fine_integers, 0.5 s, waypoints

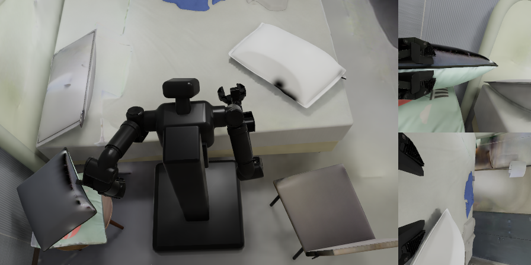R 381 -234 215, 96 13 -24, 14 -99 2, 82. L -166 593 187, 27 93 -24, 24 -31 -92, 13. Camera -817 -131 1953, 46 4 -89, -3 -100 -6
38110,-23351,21522,-24084,-1933,-18952,8240,-16582,59341,18666,-18377,-335,-4266,1306

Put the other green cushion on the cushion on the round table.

38110,-23351,21523,-24084,-1933,-18952,8240,-15095,56608,13714,-17057,183,-3565,0
